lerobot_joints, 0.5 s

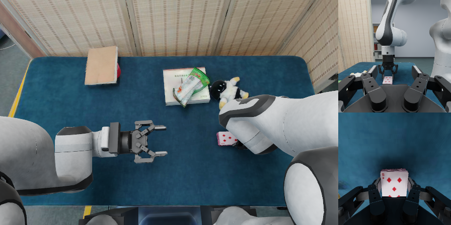R joints 10 5 -16 -162 41 162 -1, 337 -298 28, 0 18 -98, -100 1 0, 53. L joints -21 3 21 -162 -90 88 121, 295 -5 215, -1 -100 1, -100 1 -1, 73. Camera 131 -23 871, 37 -1 -93, -6 -100 -2
{"right_j1.pos": 9.9, "right_j2.pos": 5.3, "right_j3.pos": -16.4, "right_j4.pos": -161.9, "right_j5.pos": 41.2, "right_j6.pos": 161.7, "right_j7.pos": -0.6, "right_grip.pos": 63, "left_j1.pos": -20.8, "left_j2.pos": 3.4, "left_j3.pos": 20.8, "left_j4.pos": -162.4, "left_j5.pos": -90.2, "left_j6.pos": 88.5, "left_j7.pos": 120.9, "left_grip.pos": 86}

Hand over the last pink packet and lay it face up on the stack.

{"right_j1.pos": 9.9, "right_j2.pos": 5.2, "right_j3.pos": -16.1, "right_j4.pos": -162.2, "right_j5.pos": 40.8, "right_j6.pos": 162.3, "right_j7.pos": -0.1, "right_grip.pos": 95, "left_j1.pos": -20.8, "left_j2.pos": 3.4, "left_j3.pos": 20.8, "left_j4.pos": -162.4, "left_j5.pos": -90.2, "left_j6.pos": 88.5, "left_j7.pos": 120.9, "left_grip.pos": 86}
